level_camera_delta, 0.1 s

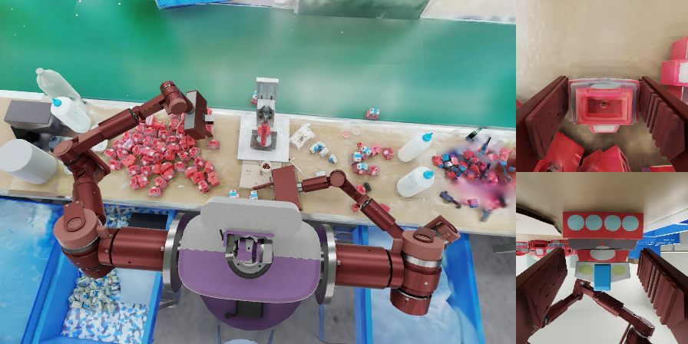R 8 1112 285, -93 37 -10, 11 1 -99, 52. L -184 1127 568, 31 95 0, 1 0 -100, 47. Camera 1148, 1 95 32, 100 -1 0

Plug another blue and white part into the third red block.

R514484500500500500499 L499479499500500500487
